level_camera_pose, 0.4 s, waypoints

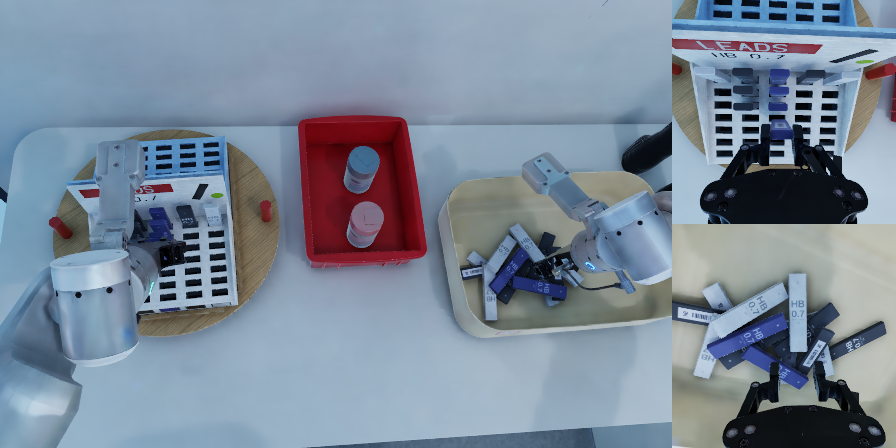R 403 775 252, 11 97 21, 86 -20 47, 31. L -164 693 228, -5 87 50, 99 -2 12, 19. Camera 868, 9 93 36, 100 -10 0
R601694313511597521586480547031 L459673307495587550599498512019

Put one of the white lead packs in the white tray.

R602699315513596523586478546031 L459674307495587550599499512007
